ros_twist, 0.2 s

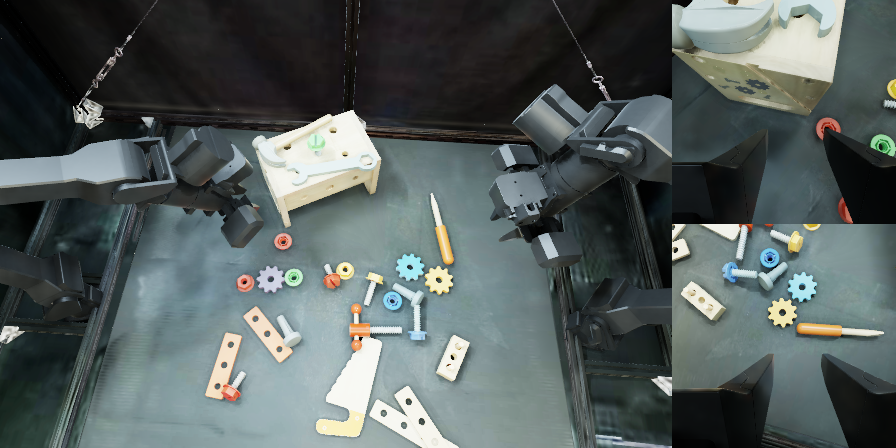R 109 -260 193, -9 33 -94, 97 25 -1, 33. L 169 157 130, 35 -43 -83, -77 -63 0, 39. Camera -182 -18 793, 43 2 -90, 5 -100 0

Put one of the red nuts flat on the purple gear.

right_twist: {linear: {x: 0.000, y: 0.000, z: 0.000}, angular: {x: 0.00, y: 0.00, z: 0.00}}
right_gripper: {position: 0.034}
left_twist: {linear: {x: -0.142, y: -0.083, z: -0.176}, angular: {x: -0.19, y: -0.20, z: 0.07}}
left_gripper: {position: 0.044}
